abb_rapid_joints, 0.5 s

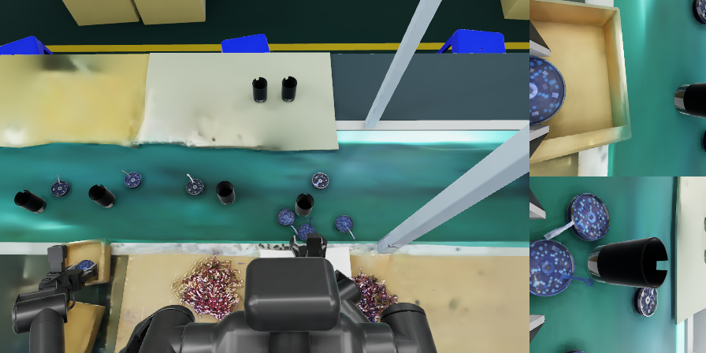R joints 20 -18 33 -106 -25 20 -36, 337 -98 27, 78 2 -62, 3 -100 0, 86. L joints 45 52 29 -79 40 28 -28, 220 668 58, 50 3 -87, 4 -100 -1, 65. Camera 45 30 1313, 38 2 -92, 1 -100 -2
T_ROB_R: MoveAbsJ [20.4,-17.7,32.7,-106.4,-24.7,19.7,-36.0], vmax, fine, tool0;
T_ROB_R: g_MoveTo 86.2;
T_ROB_L: MoveAbsJ [44.9,52.5,29.1,-79.2,39.7,27.9,-27.5], vmax, fine, tool0;
T_ROB_L: g_MoveTo 65.0;

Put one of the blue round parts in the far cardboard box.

T_ROB_R: MoveAbsJ [17.2,-17.5,34.0,-101.2,-25.4,17.0,-35.4], vmax, fine, tool0;
T_ROB_R: g_MoveTo 86.4;
T_ROB_L: MoveAbsJ [40.2,52.0,24.2,-74.4,38.3,25.3,-28.0], vmax, fine, tool0;
T_ROB_L: g_MoveTo 44.7;
